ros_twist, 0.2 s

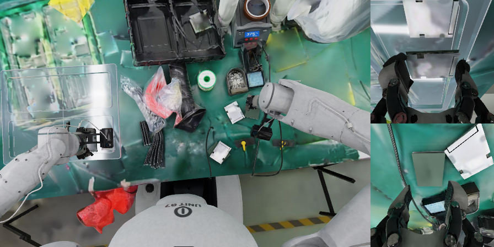R 379 -263 49, 1 1 -100, 22 98 1, 59. L 242 369 54, -1 -1 -100, -100 -5 1, 74. Camera 287 -13 977, 3 2 -100, -1 -100 -2

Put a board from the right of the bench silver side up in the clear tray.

right_twist: {linear: {x: -0.002, y: 0.000, z: -0.003}, angular: {x: 0.00, y: 0.00, z: 0.00}}
right_gripper: {position: 0.059}
left_twist: {linear: {x: 0.000, y: 0.000, z: 0.000}, angular: {x: 0.00, y: 0.00, z: 0.00}}
left_gripper: {position: 0.034}
